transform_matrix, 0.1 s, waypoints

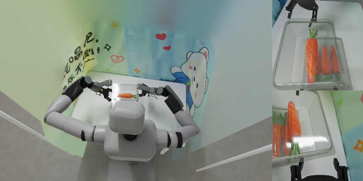R 456 -33 156, 38 62 -68, 92 -20 34, 70. L 390 198 143, 2 -63 -78, -100 -4 0, 70. Camera -194 -33 1319, 48 3 -87, 7 -100 1
right matrix: -0.075 0.920 0.384 0.456 0.757 -0.198 0.622 -0.033 0.649 0.337 -0.682 0.156; gripper: 0.070
left matrix: 0.030 -0.999 0.023 0.390 -0.778 -0.038 -0.628 0.198 0.628 0.001 -0.778 0.143; gripper: 0.070

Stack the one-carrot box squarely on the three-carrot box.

right matrix: -0.058 0.927 0.370 0.421 0.752 -0.203 0.628 -0.033 0.657 0.315 -0.685 0.155
left matrix: 0.029 -0.999 0.017 0.357 -0.778 -0.034 -0.627 0.198 0.627 0.005 -0.779 0.142
